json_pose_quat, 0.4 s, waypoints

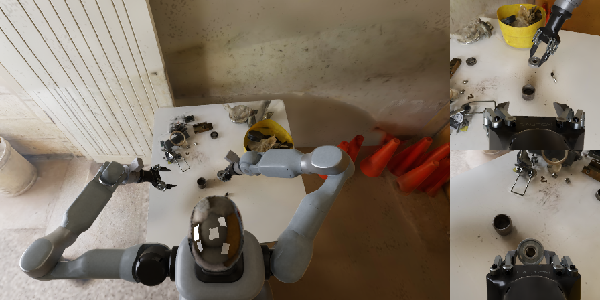R 481 1 78, 26 43 -87, 86 -52 0, 53. L 413 229 184, 27 -66 -71, -93 -38 0, 85. Camera -161 -33 1328, 53 1 -84, -1 -100 -2
{"right": {"position": [0.481, 0.001, 0.078], "rotation": [0.126, -0.841, -0.475, -0.227], "gripper": 0.053}, "left": {"position": [0.413, 0.229, 0.184], "rotation": [0.214, 0.767, -0.514, 0.319], "gripper": 0.085}}

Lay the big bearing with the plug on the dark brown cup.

{"right": {"position": [0.456, 0.034, 0.079], "rotation": [0.136, -0.816, -0.515, -0.223], "gripper": 0.042}, "left": {"gripper": 0.086}}
